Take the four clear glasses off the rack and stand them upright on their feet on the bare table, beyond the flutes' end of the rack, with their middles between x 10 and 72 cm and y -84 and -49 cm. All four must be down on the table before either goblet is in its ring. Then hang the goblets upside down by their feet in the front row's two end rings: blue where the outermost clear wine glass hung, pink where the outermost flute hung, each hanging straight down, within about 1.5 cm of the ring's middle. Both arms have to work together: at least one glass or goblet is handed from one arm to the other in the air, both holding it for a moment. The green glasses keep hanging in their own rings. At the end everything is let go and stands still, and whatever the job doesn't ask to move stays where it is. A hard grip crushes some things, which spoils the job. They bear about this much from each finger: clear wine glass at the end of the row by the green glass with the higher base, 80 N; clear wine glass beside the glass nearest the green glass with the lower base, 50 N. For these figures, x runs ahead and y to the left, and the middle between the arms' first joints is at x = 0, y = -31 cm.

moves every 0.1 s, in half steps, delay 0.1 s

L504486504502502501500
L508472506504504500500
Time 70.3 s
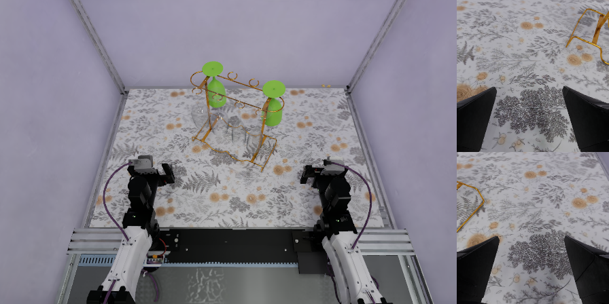C560 R580711357503519598600499497090 L428714359500519598600490502091

L524442514504510502490
L540408522508516502490
L559370529510522503483
L566358533512524504489
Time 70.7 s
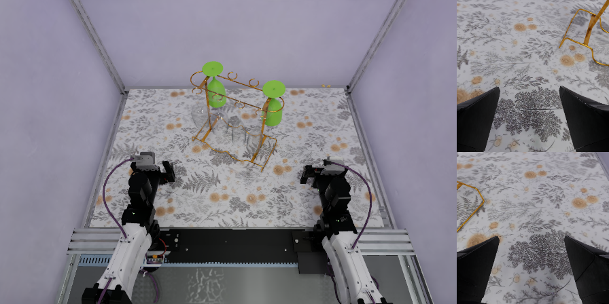C560 R580711357503519598600499497090 L434706361507519598599491495079

L569360532508524506482
L569366532507524508489
L568372534507524508483
L569372537510524507489
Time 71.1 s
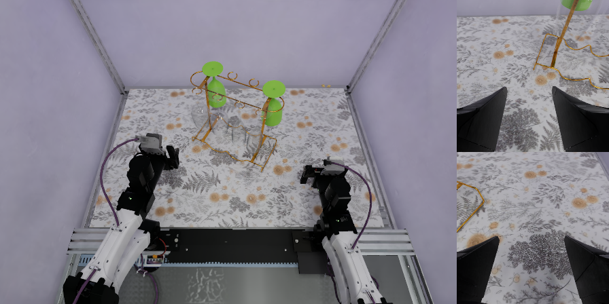C560 R580711357503519598600499497090 L446686367521517596598493480059

L572374540514524507482
L576374545517526506489
L573388550521522504493
L568394552524520501500
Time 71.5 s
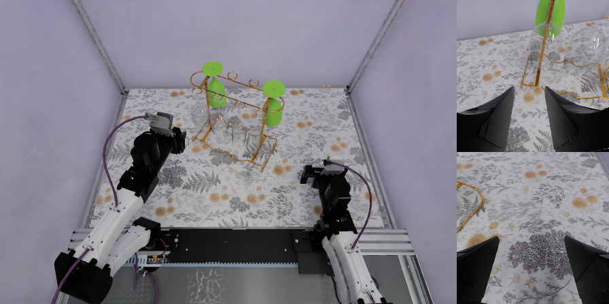C560 R580711357503519598600499497090 L457671375531515594595496470041

L551424541522516500500
L533440528521510499500
L520448519521508497500
L519448516520506496500
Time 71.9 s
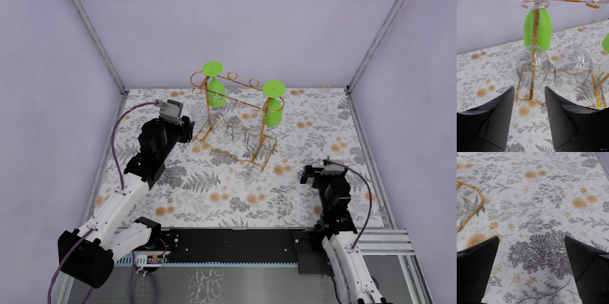C560 R580711357503519598600499497090 L462669380535513593594499465041

L519452516520506496500
L516454513517506497500
L513452506517506497500
L510450503515504496500
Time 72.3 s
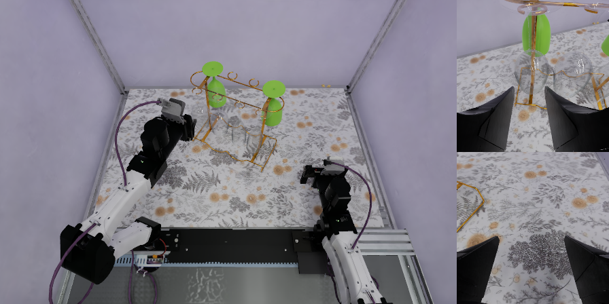C560 R580711357503519598600499497090 L463669382535512593594499465041

L508452502515504496500
L508452502515504496500
L508452502515504496500
L508454502513504496500
L508454502513504496500
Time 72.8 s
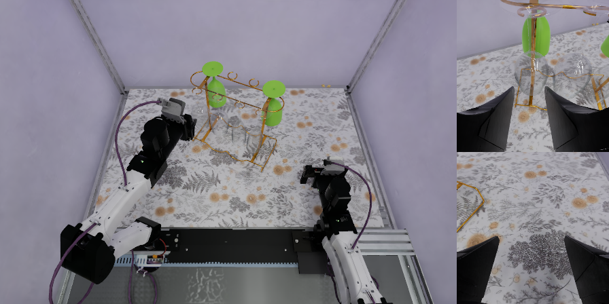C560 R580711357503519598600499497090 L463668382535511593593499464041

L508456502513504496500
L508456502513504496500
L508456502513504496500
L508456502513504496500
L508456502513504497500
L506458501513504497500
L506462501511504496500
L507466499510504498500
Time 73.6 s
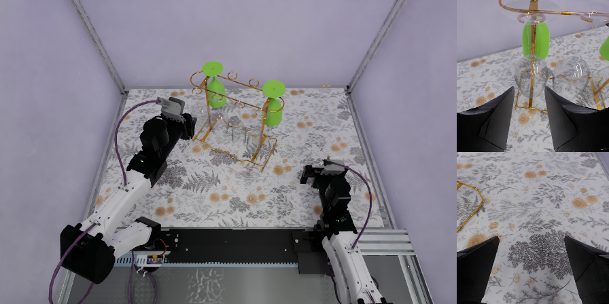C560 R580711357503519598600499497090 L464667382536509593593499464041

L507468499510504498500
L506468501510504498500
L504468500510504498500
L504468500510504498500
L505470498510504498500
L507468499510504498500
L507470499510504498500
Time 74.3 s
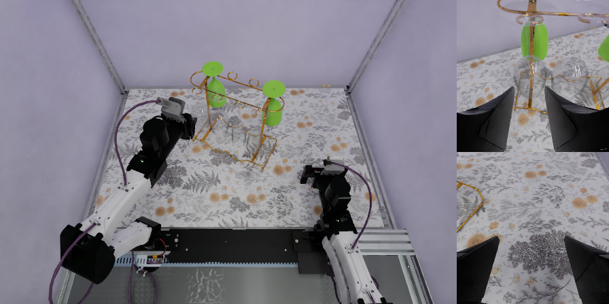C560 R580711357503519598600499497090 L464666382536508593593499463041

L504470500508502497500
L504470500508502497500
L504470500507502499500
L504470500507502499500
L503470499507502499500
L503474499507502499500
L503476499507502499500
L503476499507502499500
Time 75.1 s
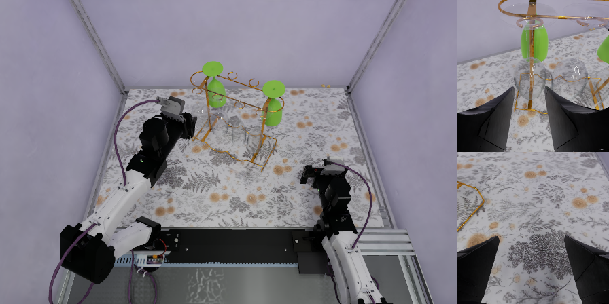C560 R580711357503519598600499497090 L464666383536508593593499463041

L503476499507502499500
L503476499507502499500
L503476499507502499500
L503476499507502499500
L503478499507502499500
L503482499
L503490499
L501494498
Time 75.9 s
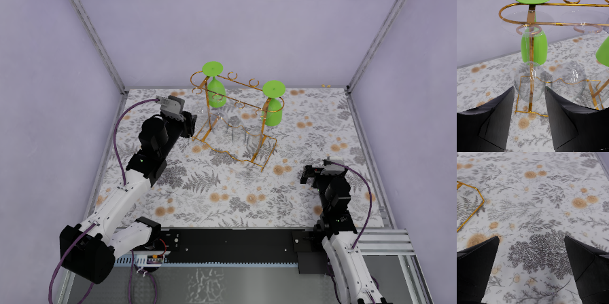C560 R580711357503519598600499497090 L464664383537506593593500463041

L501494498
L501496498
L501494498
L506494510504500497500
L510492521506500496500
L516490539512500495500
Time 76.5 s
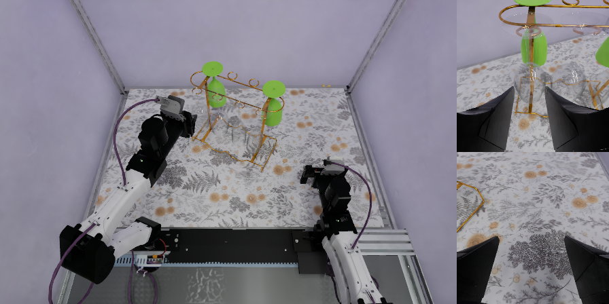C560 R580711357503519598600499497090 L465663383537504593593500463041

L520492550514500494500
L522492554517500493500
L521486553520500492500
L517480546522500491500
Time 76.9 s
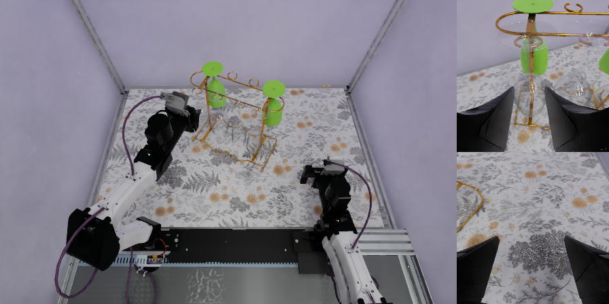C560 R580711357503519598600499497090 L468664391537499593593500463041

L515478541522500491500
L513478533520500492500
L511482528517500493500
L509486522514500494482
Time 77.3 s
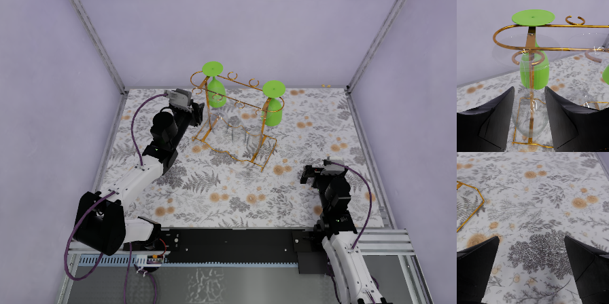C560 R580711357503519598600499497090 L470663397537490592593500463041

L508488520512500495482
L504490513509500496465
L503494508506500496477
L501496503504500497487
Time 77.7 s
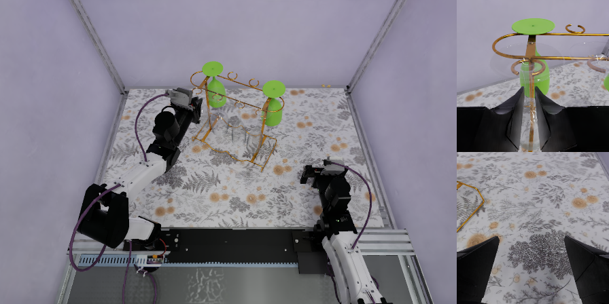C560 R580711357503519598600499497090 L471662399537486592593500463009

L501498503503502499493
L502498501501500498493
L502500501501500498493
L502492501503500499493
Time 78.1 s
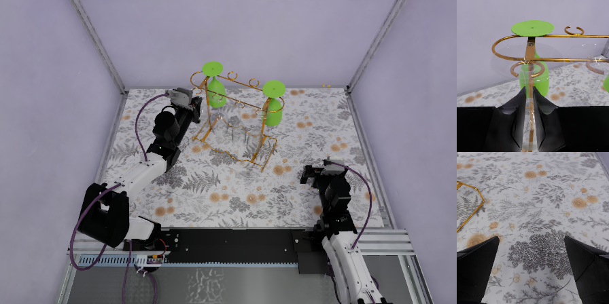C560 R580711357503519598600499497090 L471662399537485592593500462009

L499484502504500497493
L497480501506500496493
L498474499506500496493
L495474493506500496493
L491474491506498496493
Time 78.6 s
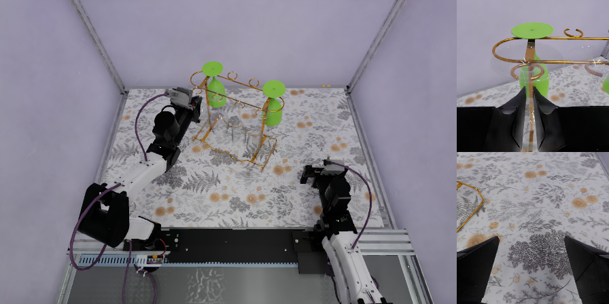C560 R580711357503519598600499497090 L471661399537484591593501462009

L487476485506498496493
L485474481507498495493
L485476481506498496493
L483482480506498496493
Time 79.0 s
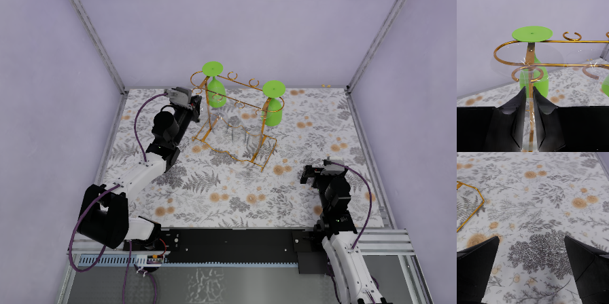C560 R580711357503519598600499497090 L471658398537482591593501462009

L481494479
L481500479
L482504482
L484506487
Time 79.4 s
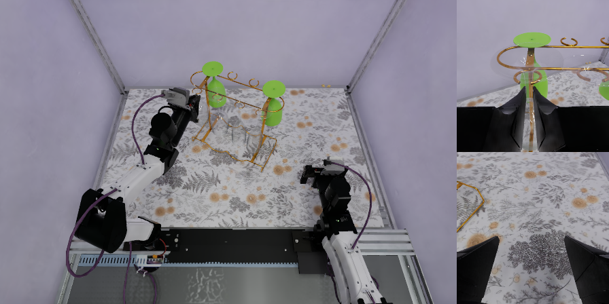C560 R580711357503519598600499497090 L470657397537480591593501462009

L485508490
L487508491
L487508491
L487506491
L487506491
L487506491
L487506491
L487506491
L491504491
